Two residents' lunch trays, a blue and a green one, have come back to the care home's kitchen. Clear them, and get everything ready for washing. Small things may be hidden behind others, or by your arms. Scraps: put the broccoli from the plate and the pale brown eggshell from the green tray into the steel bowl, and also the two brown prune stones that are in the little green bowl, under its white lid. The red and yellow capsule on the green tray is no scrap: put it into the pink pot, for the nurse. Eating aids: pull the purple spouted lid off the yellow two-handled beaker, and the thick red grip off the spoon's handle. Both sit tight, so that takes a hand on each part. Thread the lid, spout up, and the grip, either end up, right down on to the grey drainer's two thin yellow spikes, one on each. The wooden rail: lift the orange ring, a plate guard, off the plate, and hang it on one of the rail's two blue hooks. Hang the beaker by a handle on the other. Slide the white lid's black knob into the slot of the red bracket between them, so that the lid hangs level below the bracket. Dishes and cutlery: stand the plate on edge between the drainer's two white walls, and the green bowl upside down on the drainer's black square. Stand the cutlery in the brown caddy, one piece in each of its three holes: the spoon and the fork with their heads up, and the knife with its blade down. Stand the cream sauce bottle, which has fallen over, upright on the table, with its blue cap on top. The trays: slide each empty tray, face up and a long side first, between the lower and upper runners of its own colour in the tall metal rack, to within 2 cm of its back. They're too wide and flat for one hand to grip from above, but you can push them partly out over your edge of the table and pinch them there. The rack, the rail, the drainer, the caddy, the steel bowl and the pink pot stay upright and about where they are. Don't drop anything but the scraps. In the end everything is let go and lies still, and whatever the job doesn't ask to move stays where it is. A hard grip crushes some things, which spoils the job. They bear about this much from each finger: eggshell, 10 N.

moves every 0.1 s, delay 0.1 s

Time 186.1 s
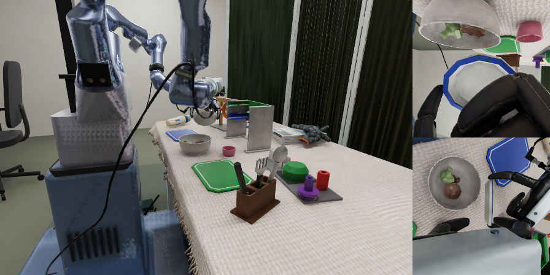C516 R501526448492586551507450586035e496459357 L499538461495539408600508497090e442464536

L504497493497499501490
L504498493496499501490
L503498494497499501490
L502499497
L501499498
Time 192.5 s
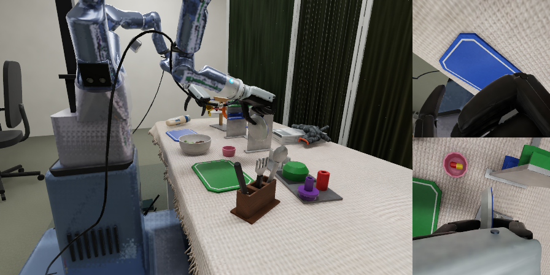C516 R543539424506599512588489547003e498456364 L484545528464589472586520454083e434437542

R517503491496511502500 L491506526510507499500
R516504491496511503500 L491506526510507499500
R519505489496514504500 L490506530512509499500
R515504493497511503500 L491505526509506500500
R515505491497511503500 L491506525509506500493
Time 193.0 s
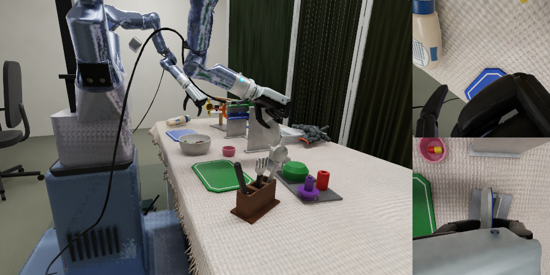C516 R552541419503600504596495529003e499455372 L481547541464593492581527448081e433438542

R518506490496513504500 L490507530512509499493
R516504492496511503500 L490506525509507500500
R506502499499505502500 L491506524509506500500
L491506526510508499500
L490506525509506500500
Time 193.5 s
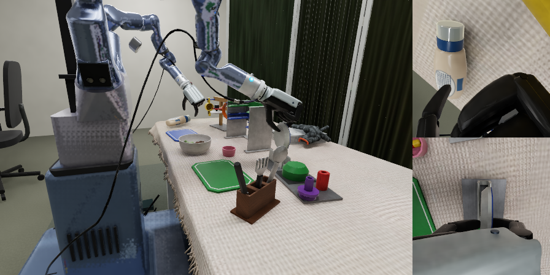C516 R557543416500600500599501515003e500455377 L477549555467593514574535443074e432439543

L493504513505503500500
L495504510504503500494
L495504513505504500494
L495503513505504500500
L495503510503503501500
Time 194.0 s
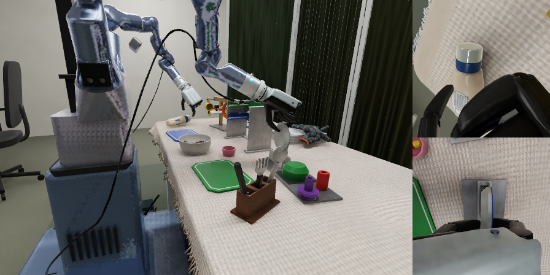C516 R557543416500600500599501516003e500455377 L475551562469592525571540442068e431441544

L496503508502502501500
L496503506503502500500
L496502506503502500500
L496502506502501500500
L497502508503502500500
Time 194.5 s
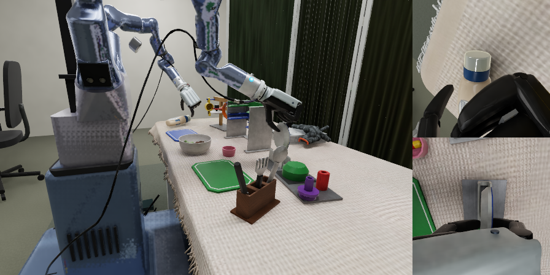C516 R557543416499600500599501516003e500455377 L474552566470590530569543442068e431442544

L497502504
L498501501
L498501501
L498501500
L498501500
L498501500
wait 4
R500506499
R499512499500500501500
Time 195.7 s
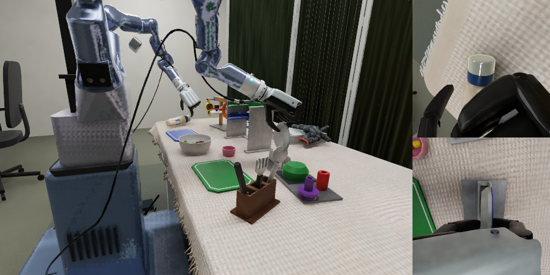C516 R557543416500600500599500516003e500456377 L473552567470590532568544442068e430443545

R499516499
R500514499
R500512498
R501507498
R500506498
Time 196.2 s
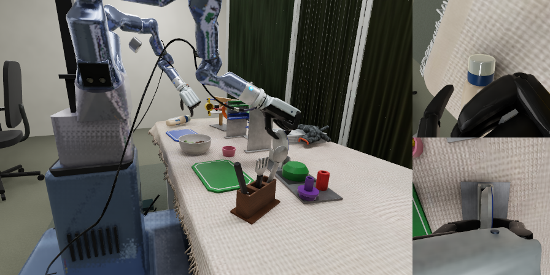C516 R557549416498600500599502516003e499460379 L473552567470590532568544442068e430443545

R500507499
R500508498
R500508498
R500508498
R500506499
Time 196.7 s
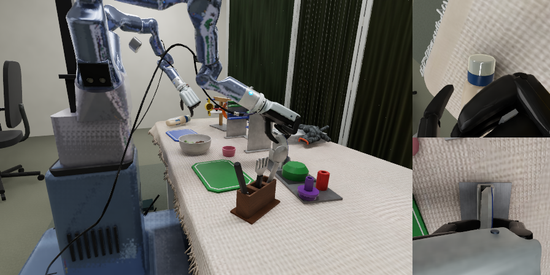C516 R557553416499600500599501516003e499463379 L473552567470590532568544442068e430443545

R500503499
R500502499
R499502499
R499502499
R499502499
R499501499
R499501499
R499502499
R499501499
hold
R499501499
R499501499
hold
R499501499500500500540
R499501499500500500540
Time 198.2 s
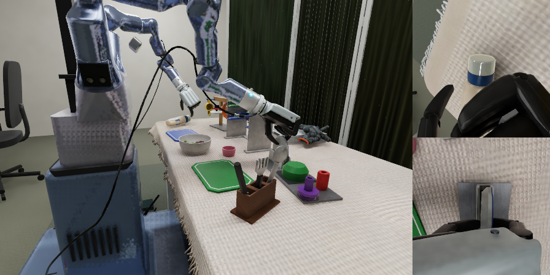C516 R557553416499600500599501516014e498463379 L473552567470590532568544442067e430443545

R500501500500500500530
R501499501500500500514
R501499500500500500507
hold
R501498501
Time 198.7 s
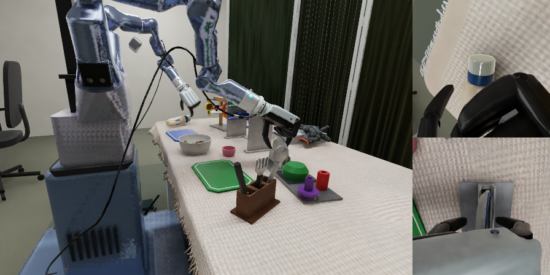C516 R557554416498600500599502516042e499463379 L473552567470590532568544442067e430443545

hold
R501488500 L498507503
R501479499 L496513505
R502483500 L497510503
R499487500 L498508502
R498487500 L499508503
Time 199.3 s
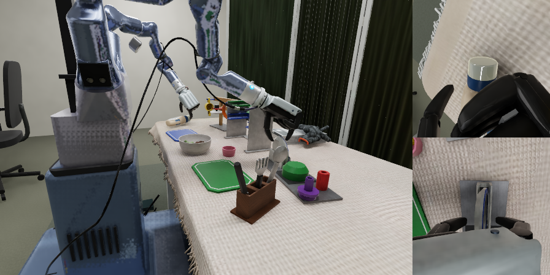C516 R557546416498600500599502516042e499458378 L471557569470590532568544442067e430448545

R501485500 L498509502
R500489500 L499507501
R500494499 L499504500
L499504501
L499505502
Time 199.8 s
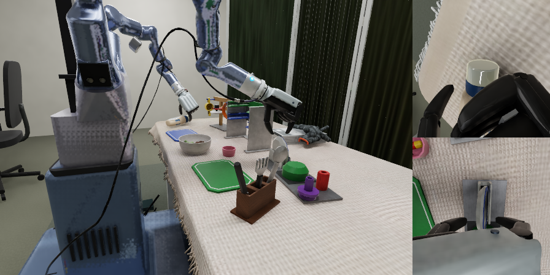C516 R557542416499600500599501516042e500454377 L471559570470590532568544442067e429451545

L498506502
L499506501
L499507501
L499505501
L500502500500500500460
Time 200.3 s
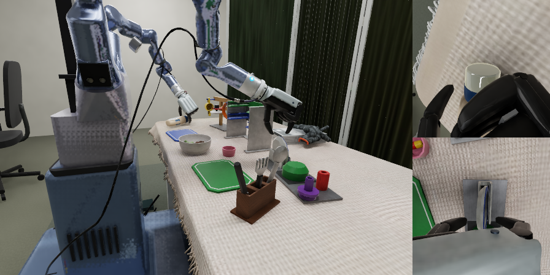C516 R557542416499600500599502516042e500454377 L470562571470590532568544442067e428454545

L501500500500500500460
L501500499500500500465
L501500499500500500465
L501500499500500500465
hold
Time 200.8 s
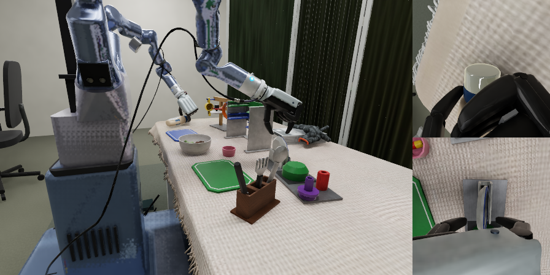C516 R557542416499600500599502516042e500454377 L469562571469590532568544442040e427453546

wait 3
L499493498506499494490
L496486497512498489490
L492482496512495489490
L492483496512495489490
L492483495512495488490
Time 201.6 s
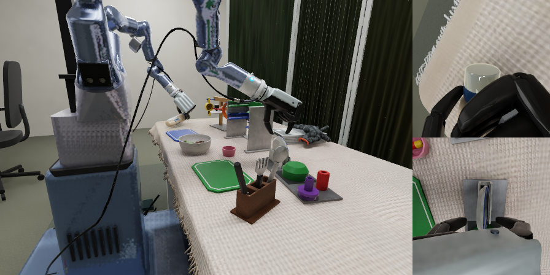C516 R557542416499600500599502516042e500454377 L468556569485585551575543450040e416446548

L491482494512494488490
L490483493512494488490
L490484492511495488490
L489486491511495488490
L490486490512496487490
